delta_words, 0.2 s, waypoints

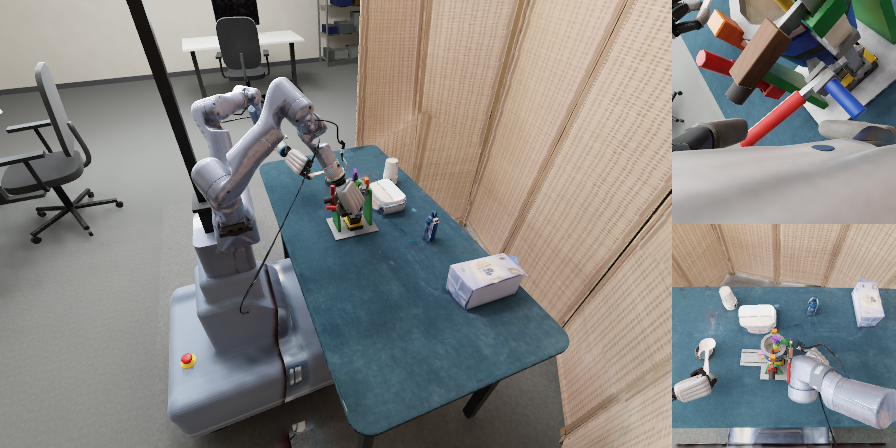R 22 692 917, -26 71 66, 77 56 -30, 56, tips -11 100 121, -24 146 135, -28 82 82, -48 88 81, -64 89 70. L -120 764 1247, 62 72 31, 41 4 -91, 19, tips -17 108 103, -2 127 134, 8 89 66, 27 85 67, 45 85 61. Camera 873, -1 65 76, 100 1 0

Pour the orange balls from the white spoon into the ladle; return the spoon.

R left 5 down 1 away 2 tipaway 0 open 7t500500500i500499500 L left 4 down 20 away 16 tipnear 4 ccw 4 tipleft 3 close 19t500500500i500501500r500500500
